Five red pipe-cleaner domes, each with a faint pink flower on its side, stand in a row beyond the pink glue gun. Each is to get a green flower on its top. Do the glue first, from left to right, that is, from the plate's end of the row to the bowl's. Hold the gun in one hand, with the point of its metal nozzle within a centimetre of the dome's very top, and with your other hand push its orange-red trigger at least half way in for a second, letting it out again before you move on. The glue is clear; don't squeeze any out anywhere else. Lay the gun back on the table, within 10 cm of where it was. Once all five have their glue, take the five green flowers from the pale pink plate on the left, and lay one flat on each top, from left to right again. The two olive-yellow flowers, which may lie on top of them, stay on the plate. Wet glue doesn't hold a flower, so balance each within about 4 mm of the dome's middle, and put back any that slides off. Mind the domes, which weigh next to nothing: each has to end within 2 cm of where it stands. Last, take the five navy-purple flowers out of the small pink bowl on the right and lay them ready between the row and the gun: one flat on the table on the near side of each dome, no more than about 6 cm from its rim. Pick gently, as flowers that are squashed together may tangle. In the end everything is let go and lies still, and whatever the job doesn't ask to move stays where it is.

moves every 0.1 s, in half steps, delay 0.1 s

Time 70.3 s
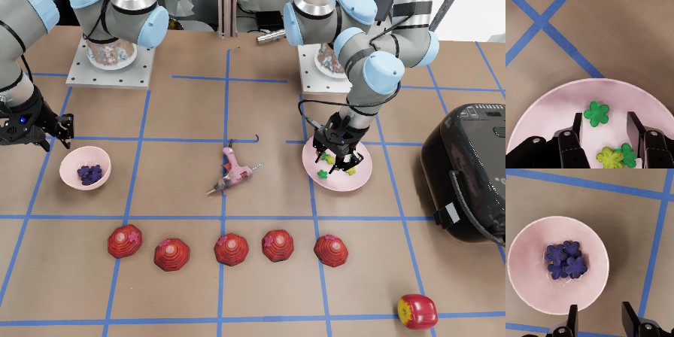C560 R396674357500600500402500480043 L563688359487598487429500571044

L512498500
L506498498
L504498498
hold
hold
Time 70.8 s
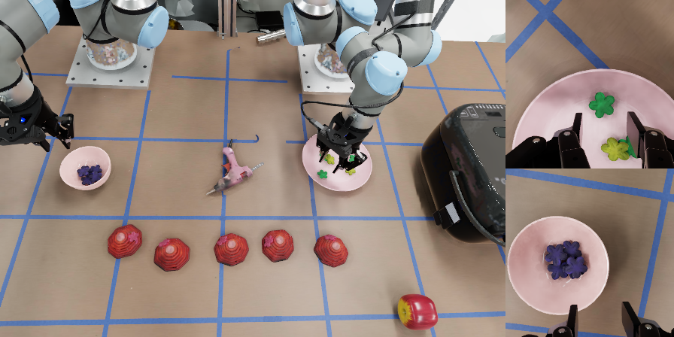C560 R396674357500600500402500480043 L565688359489599489429500571044

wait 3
L498508500500500500491
L498516498500500502491
L496520498500498502491
L496524500
L496526500
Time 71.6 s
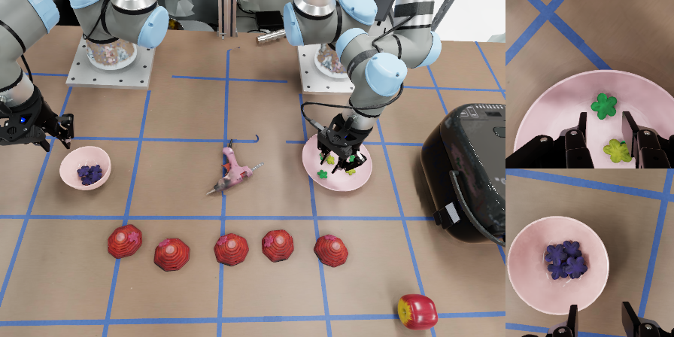C560 R396674357500600500402500480043 L565689359489599488429501571035

L496524500
L496522500
L496522500
L496520500
L496518500
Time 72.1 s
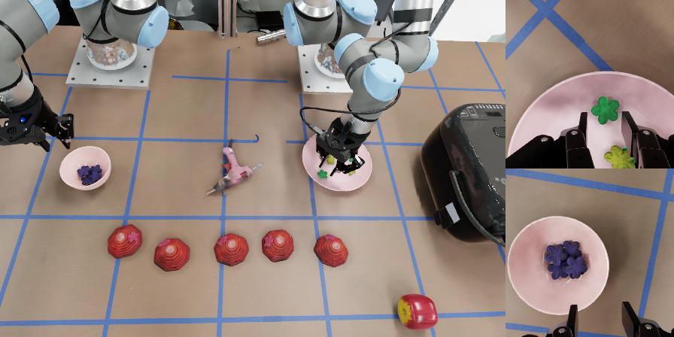C560 R396674357500600500402500480043 L565692359489599488429500570035

L496516500
L496516500
L494514500
L496512502
L496512502
